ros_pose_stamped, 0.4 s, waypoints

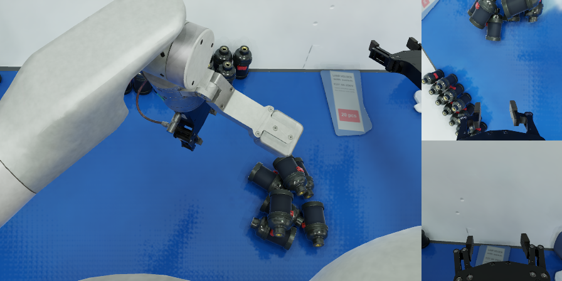R 563 -230 178, 95 13 -28, 14 -99 -1, 71. L 391 132 182, 31 -26 -91, -79 46 -40, 44. Camera 5 209 718, 55 -13 -83, -8 -99 11
right_pose: {position: {x: 0.5632, y: -0.2302, z: 0.1782}, orientation: {x: -0.799, y: -0.053, z: -0.598, w: 0.044}}
right_gripper: {position: 0.0706}
left_pose: {position: {x: 0.3912, y: 0.1322, z: 0.1821}, orientation: {x: -0.482, y: 0.852, z: -0.194, w: 0.069}}
left_gripper: {position: 0.0435}

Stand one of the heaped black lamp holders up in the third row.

left_pose: {position: {x: 0.3382, y: 0.0806, z: 0.1681}, orientation: {x: -0.196, y: 0.966, z: -0.160, w: 0.059}}
left_gripper: {position: 0.0425}
